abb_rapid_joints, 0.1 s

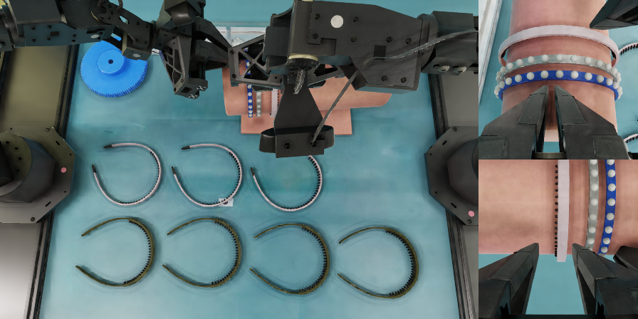R joints -5 12 -11 -20 88 -99, 112 -48 237, 35 1 -94, -7 100 -2, 26. L joints 28 -5 31 110 -23 -98, 152 24 211, 5 -84 -53, -100 -6 -1, 0. Camera -149 2 690, 26 3 -96, 1 -100 -2
T_ROB_R: MoveAbsJ [-4.7,12.0,-11.5,-19.9,87.6,-99.5], vmax, fine, tool0;
T_ROB_R: g_MoveTo 26.4;
T_ROB_L: MoveAbsJ [28.4,-5.2,31.4,110.4,-22.5,-98.0], vmax, fine, tool0;
T_ROB_L: g_MoveTo 0.0;

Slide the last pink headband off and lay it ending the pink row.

T_ROB_R: MoveAbsJ [-5.6,12.5,-8.8,-20.4,84.3,-98.9], vmax, fine, tool0;
T_ROB_R: g_MoveTo 26.8;
T_ROB_L: MoveAbsJ [28.4,-4.5,32.1,111.0,-22.7,-98.5], vmax, fine, tool0;
